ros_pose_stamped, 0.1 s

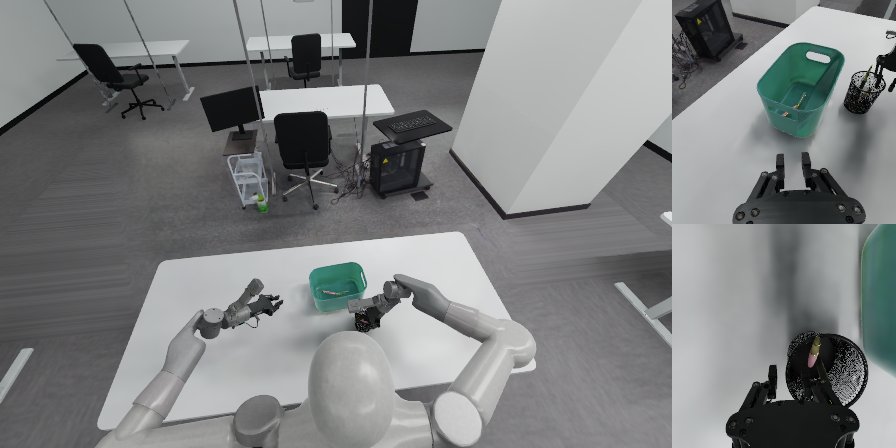R 383 -95 105, -5 34 -94, 99 16 0, 26. L 429 259 233, 55 -67 -50, -77 -64 0, 19. Camera -74 37 1202, 68 -1 -73, -3 -100 -1
right_pose: {position: {x: 0.3828, y: -0.0947, z: 0.1052}, orientation: {x: -0.636, y: -0.751, z: -0.116, w: 0.133}}
right_gripper: {position: 0.0261}
left_pose: {position: {x: 0.4288, y: 0.2585, z: 0.2331}, orientation: {x: 0.783, y: -0.368, z: 0.453, w: 0.214}}
left_gripper: {position: 0.0194}

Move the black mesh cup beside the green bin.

right_pose: {position: {x: 0.3817, y: -0.0925, z: 0.0966}, orientation: {x: -0.635, y: -0.752, z: -0.113, w: 0.134}}
right_gripper: {position: 0.0273}
left_pose: {position: {x: 0.4288, y: 0.2582, z: 0.2329}, orientation: {x: 0.783, y: -0.368, z: 0.454, w: 0.214}}
left_gripper: {position: 0.0204}
